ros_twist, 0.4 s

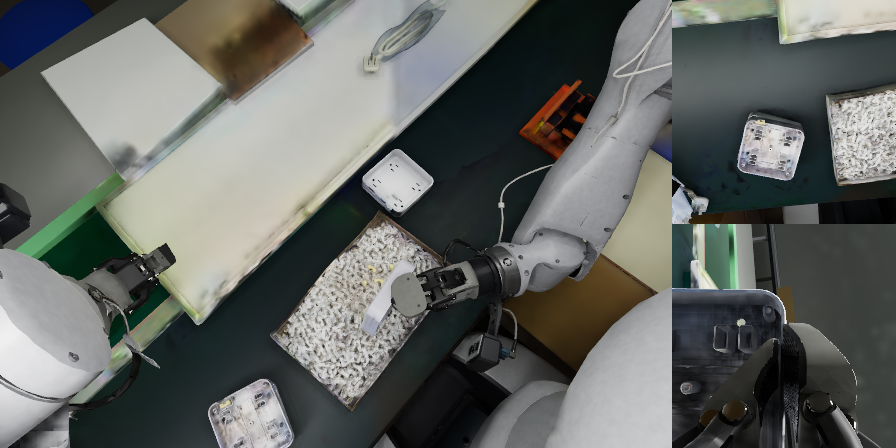R 265 8 168, 48 87 7, 7 -12 99, 2. L 475 240 338, 40 -7 -91, -9 -99 4, 121. Camera 254 143 767, 24 -25 -94, -72 -69 0

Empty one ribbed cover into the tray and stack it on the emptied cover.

right_twist: {linear: {x: 0.034, y: -0.054, z: -0.001}, angular: {x: 0.60, y: 0.99, z: -0.15}}
right_gripper: {position: 0.000}
left_twist: {linear: {x: 0.000, y: 0.000, z: 0.000}, angular: {x: 0.00, y: 0.00, z: 0.00}}
left_gripper: {position: 0.121}
